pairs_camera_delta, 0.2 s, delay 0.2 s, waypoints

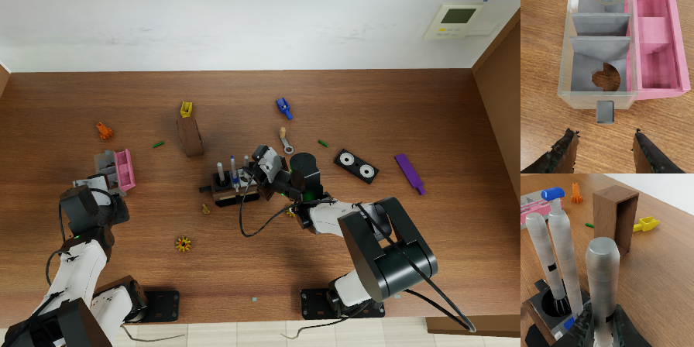R -31 -16 836, -80 -35 49, 55 -76 34, 12. L -396 73 857, -22 -30 93, 95 -26 14, 38. Camera 878, 2 -43 -90

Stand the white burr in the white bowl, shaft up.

R: position x=+0 y=+3 z=+7 rotation rx=-1.6 ry=+0.3 rz=-0.2 grip=-12 | L: position x=+0 y=+0 z=-1 rotation rx=+0.0 ry=+0.2 rz=+0.1 grip=+1
